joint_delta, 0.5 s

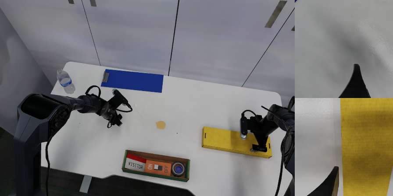R joints -12 138 -91 2 45 -104, 426 -394 85, 0 0 -100, 100 2 0, 99. L joints -13 126 -65 8 13 16, 413 216 93, 30 -6 -95, -56 -82 -12, 50. Camera 17 -16 958, 51 10 -85, 19 -98 0

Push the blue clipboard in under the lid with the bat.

R500500500500500500501 L560543446458395476490
